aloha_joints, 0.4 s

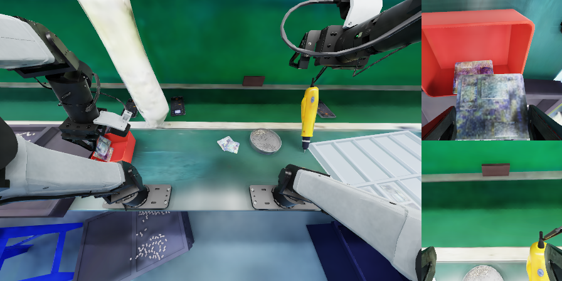R joints -18 52 65 -49 -16 -10, 277 -270 304, 82 3 -57, 2 -100 -2, 98. L joints 27 71 54 -73 -20 105, 142 364 126, -14 30 -94, -97 -21 8, 65. Camera -87 1 425, 61 0 -80, 0 -100 0
[0.463, 1.237, 0.944, -1.269, -0.342, 1.832, 0.66, -0.308, 0.914, 1.134, -0.849, -0.283, -0.176, 1.00]

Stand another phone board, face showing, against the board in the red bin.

[0.491, 1.248, 0.936, -1.136, -0.405, 1.877, 0.51, -0.308, 0.914, 1.134, -0.849, -0.283, -0.176, 1.00]
